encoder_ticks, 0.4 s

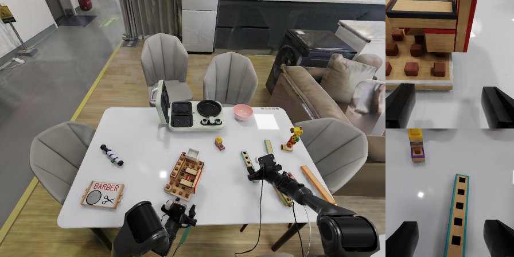R joints -3 89 -40 -53 -14 37, 399 -255 112, 78 17 -61, 28 -95 10, 59. L joints -59 110 -15 -31 -65 -2, 259 83 30, 81 -38 -45, -42 -91 1, 59. Camera -74 79 875, 69 -4 -73, -3 -100 2
2018,3062,1598,1445,1892,2474,59,1372,3296,1883,1692,1313,2027,59

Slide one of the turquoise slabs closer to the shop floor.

2034,3063,1513,1628,2176,2318,59,1370,3296,1883,1685,1304,2028,59
